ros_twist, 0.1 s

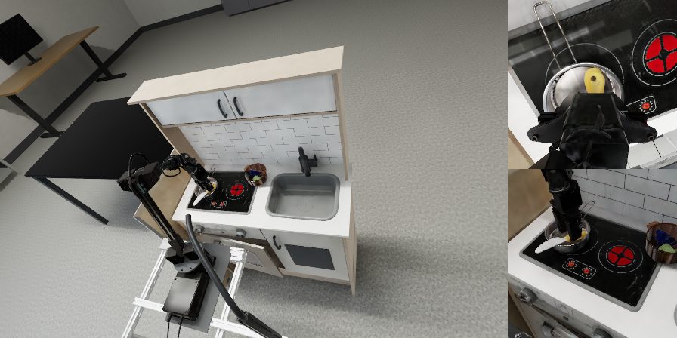R 293 75 37, -5 -14 -99, -36 -92 15, 33. Camera -218 -495 766, 58 38 -72, 22 -92 -32

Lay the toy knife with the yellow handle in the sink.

twist: {linear: {x: -0.001, y: -0.005, z: -0.018}, angular: {x: 0.00, y: 0.00, z: 0.00}}
gripper: {position: 0.029}
